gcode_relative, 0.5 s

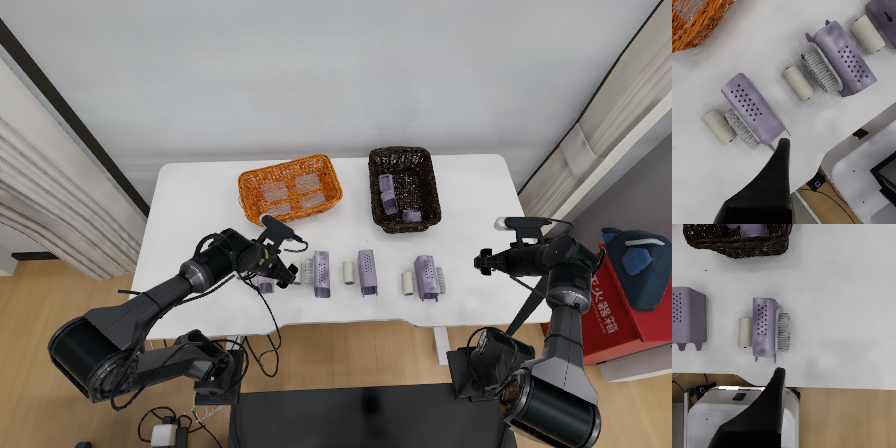R 186 -323 258, 38 11 -92, 3 -99 -11, 83. L 199 171 215, 27 -20 -94, -57 -82 1, 80. Camera -148 47 1014, 50 -2 -87, -1 -100 1

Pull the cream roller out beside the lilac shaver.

T1 G91 G1 X0.0 Y0.0 Z0.0 A0.0 B0.0 C0.0 S82.6
T2 G91 G1 X-8.2 Y64.4 Z18.7 A-2.3 B-1.0 C13.9 S80.0
